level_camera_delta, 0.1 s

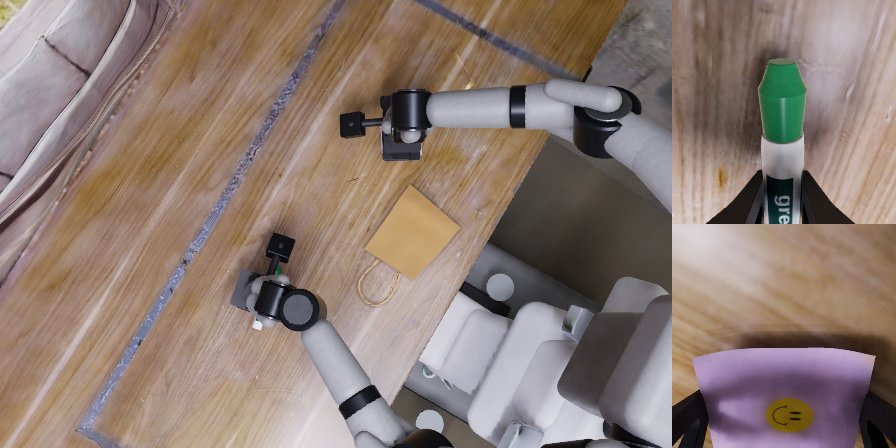R 119 1349 323, 0 100 0, -3 0 100, 74. L -123 1346 20, -1 100 0, 95 1 -33, 18. Camera 1375, 0 99 11, 100 0 0

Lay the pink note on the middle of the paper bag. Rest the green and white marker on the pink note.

R499483500500501500496 L502484500499500499496
